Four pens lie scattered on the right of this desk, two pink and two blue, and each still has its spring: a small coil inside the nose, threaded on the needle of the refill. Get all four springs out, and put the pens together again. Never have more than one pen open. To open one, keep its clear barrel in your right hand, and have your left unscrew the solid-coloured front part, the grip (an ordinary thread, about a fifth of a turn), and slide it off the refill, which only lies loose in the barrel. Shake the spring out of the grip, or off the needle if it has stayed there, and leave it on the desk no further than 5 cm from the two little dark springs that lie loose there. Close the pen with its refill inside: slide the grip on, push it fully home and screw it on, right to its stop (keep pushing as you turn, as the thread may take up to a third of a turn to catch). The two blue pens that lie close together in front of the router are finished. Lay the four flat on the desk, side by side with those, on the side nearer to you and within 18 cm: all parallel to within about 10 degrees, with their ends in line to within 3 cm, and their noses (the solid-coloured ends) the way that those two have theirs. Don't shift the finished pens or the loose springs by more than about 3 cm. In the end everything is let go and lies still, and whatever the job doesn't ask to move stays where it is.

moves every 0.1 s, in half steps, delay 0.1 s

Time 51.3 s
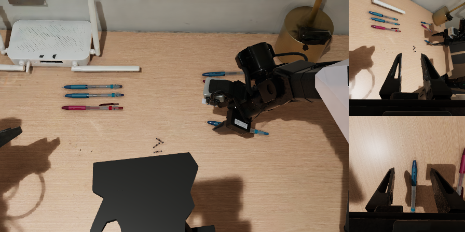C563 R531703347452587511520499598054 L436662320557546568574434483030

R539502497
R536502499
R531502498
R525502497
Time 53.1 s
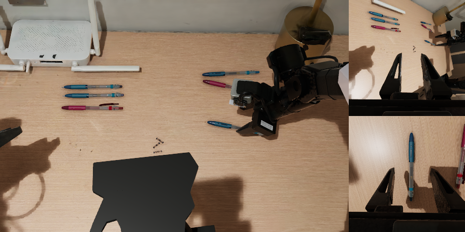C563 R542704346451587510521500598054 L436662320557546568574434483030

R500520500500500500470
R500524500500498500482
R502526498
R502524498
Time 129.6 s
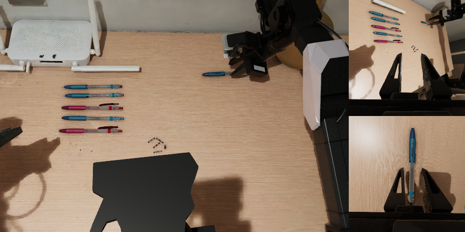C563 R541711383450587504493492599025 L436662320556547568574434484030

R502518500
R500516498
R500514500
R502516500
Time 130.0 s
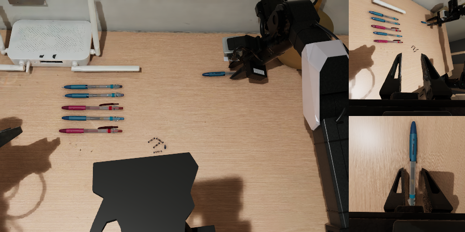C563 R541714383450587504493492599025 L436662320556547568574434484030

R500516500
R500510498500500500475
R502508498500500500475
R502506496498500500488
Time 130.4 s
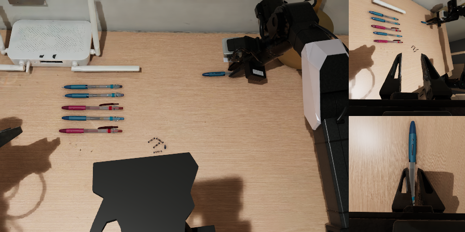C563 R541715384449586504493491599009 L436662320556547568574434484030

R502506496498500500493
R502506498498500500493
R502506498498500500493
R502506498
R502506498
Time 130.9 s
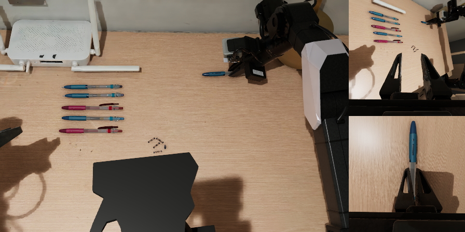C563 R541715384449586504492491599009 L436662320556547568574434484030

R502506498
R502504498
R502504498
R502504498
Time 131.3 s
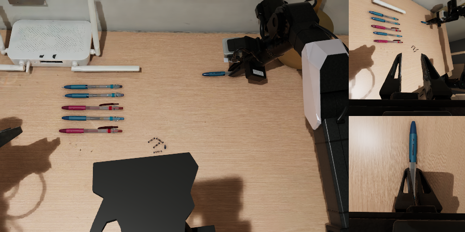C563 R541715384449586504493491599008 L436662320556547568574434484030

R500504498
R500504500
R500504500
R502504500
R502504498
hold
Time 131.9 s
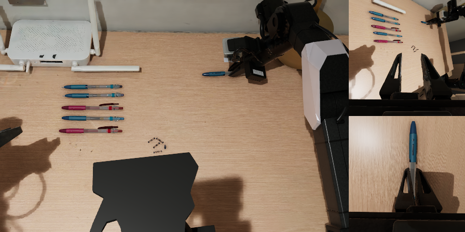C563 R541715384449586504493491599008 L436662320556547568574434484030

R500504498
hold
hold
R500480498504500501493 L527506511504504497500
R499456496510498501493 L554510523507508493500
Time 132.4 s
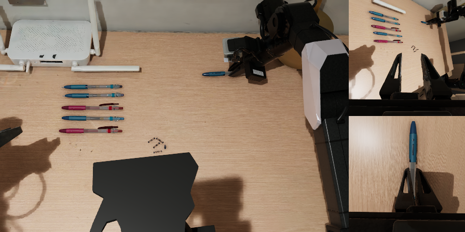C563 R541715384449586504493490599008 L436661321556545570574434484030

R488438484516496504493 L577520526505514493500
R475426477523494509493 L584526525501514494500
R466418469527490511493 L588526523501514494500
R471440474519492508493 L565520512499512496500
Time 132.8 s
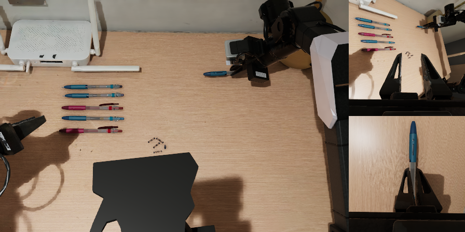C563 R540707380447584512491480598008 L449663327560539569570432477030

R466452467517492510493 L565522512499512496500
R461458461521490511493 L570520521501510494500
R450454447523488511493 L582522524503512494500
R460454463519490510493 L563524514499510496500
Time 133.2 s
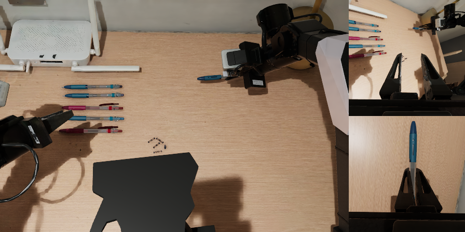C563 R534703373443580518486469594008 L460665331565536567567431473030

R464454463517492510493 L563524514499510496500
R462450463523490511493 L570522521501510496500
R456444452525488511493 L581522526502510496500
R466450467519490510493 L559522515500508498500
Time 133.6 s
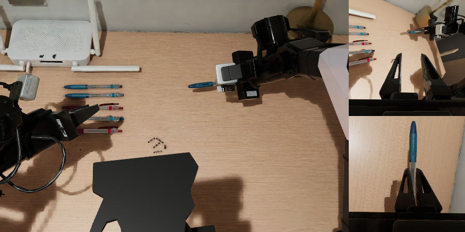C563 R528698365438575524483458589008 L471667336568533565564429469030

R473444476519492510493 L561522514501510496500
R476436481525490511493 L568520521503510494500
R474432479525488511493 L566520522503510494500
R478430485530486514493 L568528519501512496500
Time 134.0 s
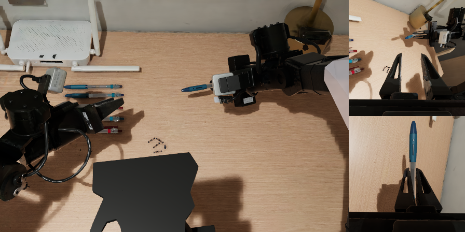C563 R525690361434569529481448583008 L481669340573529563559428464030

R483434490534484516493 L572526523503512494500
R489440493536484517493 L572522523505512493500
R492444497536484517493 L566524520503512492500
R496448499536484517493 L559524515503514492500
